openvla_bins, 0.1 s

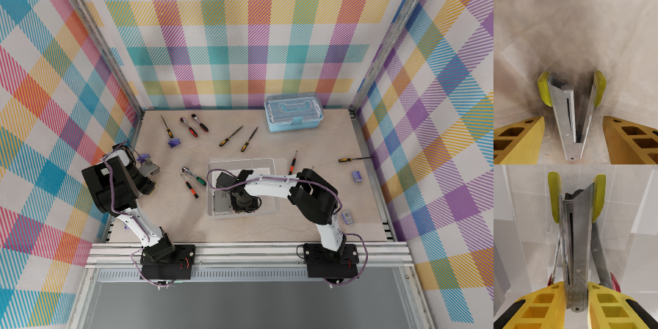R -9 183 965, 0 51 86, 99 -10 5, 16. L -447 102 1029, 2 52 85, 85 44 -29, 51. Camera 950, -1 -51 -86

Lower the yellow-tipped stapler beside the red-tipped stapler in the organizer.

129 128 128 127 128 127 12 128 128 128 128 128 128 133
